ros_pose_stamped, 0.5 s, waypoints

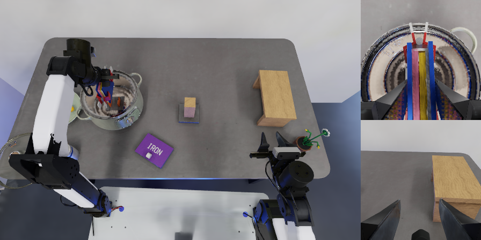R 249 -288 200, 96 3 -26, 4 -100 1, 44. L 429 314 229, 47 3 -88, 3 -100 -2, 28. Camera -2 10 855, 41 1 -91, 4 -100 0
right_pose: {position: {x: 0.2488, y: -0.2882, z: 0.2004}, orientation: {x: -0.795, y: -0.017, z: -0.606, w: 0.009}}
right_gripper: {position: 0.0439}
left_pose: {position: {x: 0.4294, y: 0.3140, z: 0.2288}, orientation: {x: -0.970, y: -0.014, z: -0.243, w: 0.012}}
left_gripper: {position: 0.0279}

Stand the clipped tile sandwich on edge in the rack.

right_pose: {position: {x: 0.2488, y: -0.2883, z: 0.2003}, orientation: {x: -0.795, y: -0.017, z: -0.606, w: 0.009}}
right_gripper: {position: 0.0443}
left_pose: {position: {x: 0.4334, y: 0.3163, z: 0.1772}, orientation: {x: -0.967, y: -0.022, z: -0.254, w: 0.009}}
left_gripper: {position: 0.0000}
